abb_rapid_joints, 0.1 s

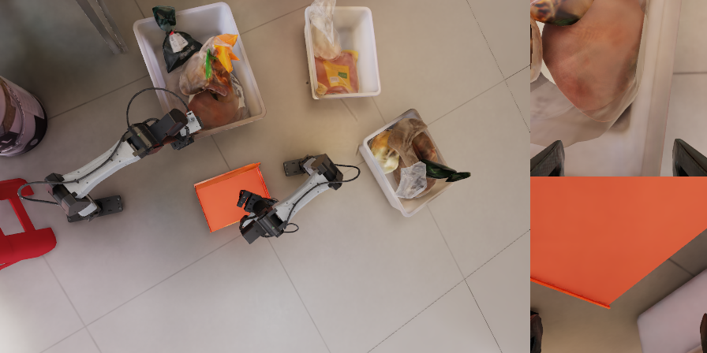R joints 119 101 90 -86 24 -26, -82 -160 171, 42 9 -90, 49 82 30, 98. L joints -64 106 101 -54 -2 11, 212 31 215, 26 -45 -85, -95 -30 -13, 67. Camera -19 -13 1220, 1 -20 -98, -20 -96 19
T_ROB_R: MoveAbsJ [119.0,101.4,89.6,-86.1,24.0,-25.8], vmax, fine, tool0;
T_ROB_R: g_MoveTo 98.2;
T_ROB_L: MoveAbsJ [-63.9,106.1,101.1,-53.6,-1.9,11.2], vmax, fine, tool0;
T_ROB_L: g_MoveTo 66.8;

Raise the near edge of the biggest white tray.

T_ROB_R: MoveAbsJ [123.0,108.7,96.7,-85.8,21.9,-36.1], vmax, fine, tool0;
T_ROB_L: MoveAbsJ [-66.1,112.9,108.3,-51.8,-0.2,14.2], vmax, fine, tool0;
T_ROB_L: g_MoveTo 66.2;
